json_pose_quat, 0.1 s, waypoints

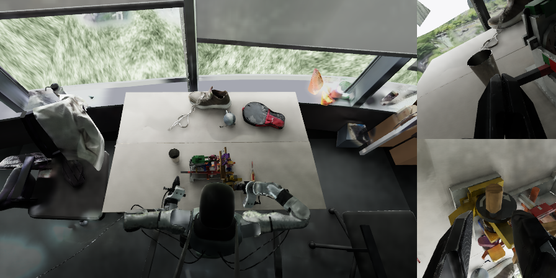R 197 -118 97, 20 50 -84, -11 87 49, 34. L 211 189 119, 100 -4 -9, -8 -89 -45, 0. Camera -92 37 1154, 46 1 -89, 7 -100 2
{"right": {"position": [0.197, -0.118, 0.097], "rotation": [0.113, -0.026, 0.960, 0.256], "gripper": 0.034}, "left": {"position": [0.211, 0.189, 0.119], "rotation": [0.143, -0.715, 0.186, -0.659], "gripper": 0.000}}

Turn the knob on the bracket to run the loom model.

{"right": {"position": [0.193, -0.115, 0.097], "rotation": [0.111, -0.026, 0.958, 0.263], "gripper": 0.032}, "left": {"rotation": [0.142, -0.715, 0.188, -0.658]}}
